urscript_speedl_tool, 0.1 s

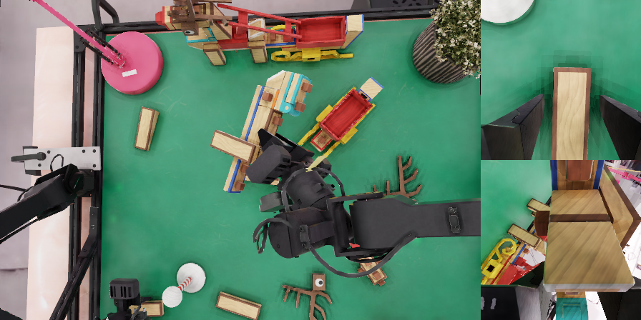R -32 608 70, -53 36 77, -50 -86 6, 31. L -321 802 -301, 27 96 2, 9 -1 -100, 49. Camera 822, -13 99 5, 99 13 0

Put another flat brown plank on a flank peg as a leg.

speedl(in_tool([0.000, 0.000, 0.000, 0.00, 0.00, 0.00]), a=5) # right
rq_move(201) # right
speedl(in_tool([-0.001, -0.007, 0.013, -0.02, 0.02, -0.04]), a=5) # left
rq_move(201) # left
